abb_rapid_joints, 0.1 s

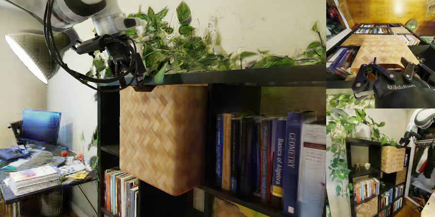R joints -8 -39 18 -138 7 125 9, 451 95 315, 40 -2 -91, 5 100 0, 87. Camera 16 -453 305, 72 69 -7, 69 -72 1
MoveAbsJ [-7.5,-38.6,18.3,-137.8,6.9,125.2,8.6], vmax, fine, tool0;
g_MoveTo 87.2;

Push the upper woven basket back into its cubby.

MoveAbsJ [-6.3,-40.6,19.2,-147.6,7.8,138.4,8.4], vmax, fine, tool0;
g_MoveTo 87.3;
